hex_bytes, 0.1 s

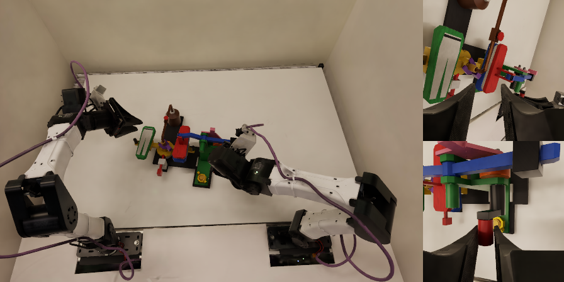R 9 794 389, -25 61 75, 86 50 -12, 17. L -259 747 504, 60 58 55, 58 -79 20, 33. Camera 945, -1 86 51, 100 1 0

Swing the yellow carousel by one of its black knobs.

7F885880983C804843D3580080080080080080098B
